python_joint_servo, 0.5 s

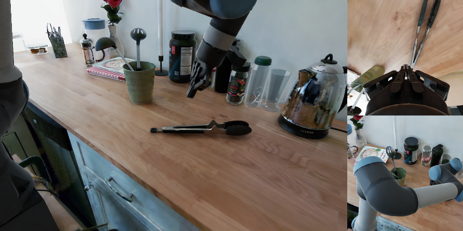R joints -217 -73 101 -101 -79 4, 502 -153 130, -13 33 -94, -69 -71 -15, 1. Camera 26 -457 389, 67 53 -52, 63 -78 2
arm.servo_j([-3.787, -1.272, 1.763, -1.755, -1.387, 0.074])
arm.gripper.move(0.001)

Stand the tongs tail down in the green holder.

arm.servo_j([-3.810, -1.236, 1.710, -1.711, -1.414, 0.096])
arm.gripper.move(0.055)
